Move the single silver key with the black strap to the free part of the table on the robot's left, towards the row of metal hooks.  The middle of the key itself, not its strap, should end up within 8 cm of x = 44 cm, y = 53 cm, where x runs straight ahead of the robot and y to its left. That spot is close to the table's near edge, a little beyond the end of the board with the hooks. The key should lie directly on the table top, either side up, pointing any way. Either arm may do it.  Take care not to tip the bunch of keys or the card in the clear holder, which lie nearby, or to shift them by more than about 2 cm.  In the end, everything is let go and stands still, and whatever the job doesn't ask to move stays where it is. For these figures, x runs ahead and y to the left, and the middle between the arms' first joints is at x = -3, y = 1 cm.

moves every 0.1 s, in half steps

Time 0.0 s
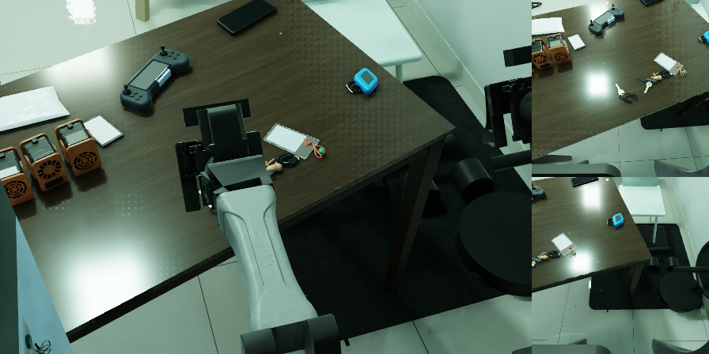C549 R598702445481566573596495529074 L484700416487567573599501517073

L500514514498496500460
L499526528498492500460
L500548549494486497469
L500568561493482495491
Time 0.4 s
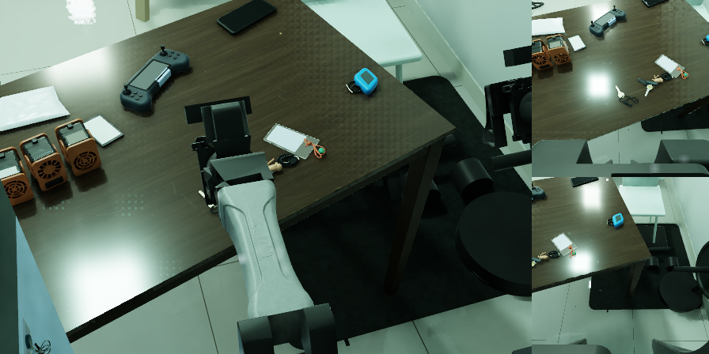C549 R598702445481566573596495529074 L485703420485568572598501519026

L497566554493482495509
L494566556494478497500
L492566557494476497500
L493572562494476497500
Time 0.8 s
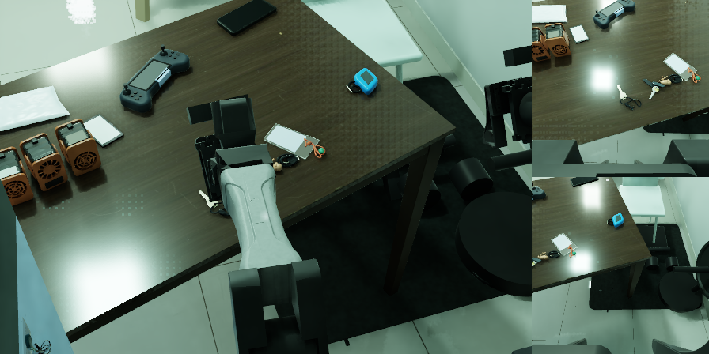C549 R598702445481566573596495529074 L484713429481571568596500527028

L493574566493476495500
L490566567497476495500
L490556569499476496500
L490560569498476498500
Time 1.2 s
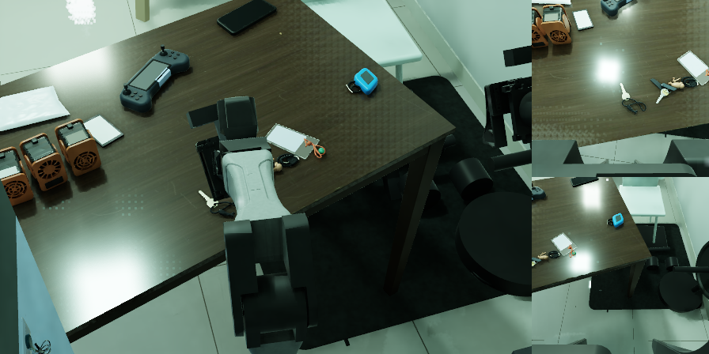C549 R598702445481566573596495529074 L483724439475574562593500537028

L490566567496476497500
L491568563496476497500
L490572559496476497500
L488574559494476497500
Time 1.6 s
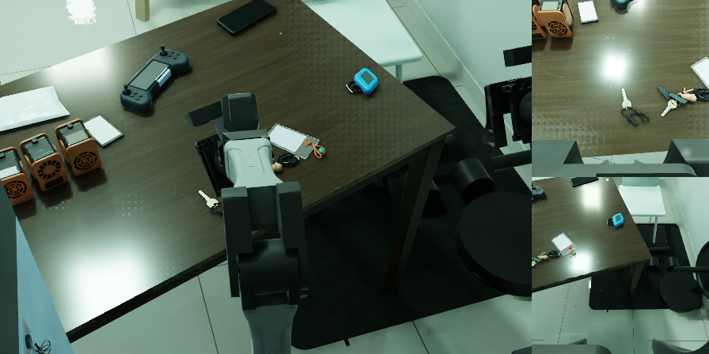C549 R598702445481566573596495529074 L481734449470576558589500546028

L486572558494476497500
L486576556494476497500
L485580550492476497500
L486582546492478497500
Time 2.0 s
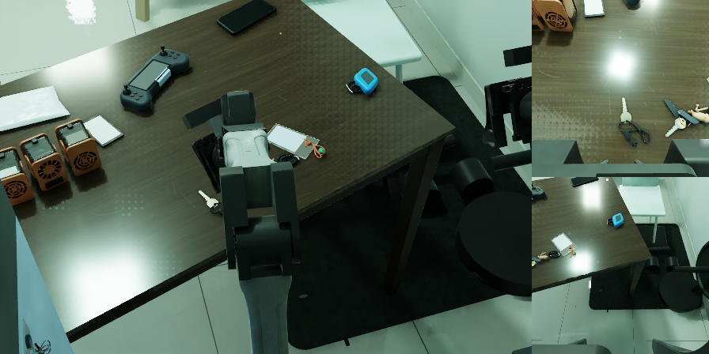C549 R598702445481566573596495529074 L478744459465577553583500555028

L485584542492480497500
L482582531490482496500
L482576523490484496500
L483568515490486496500
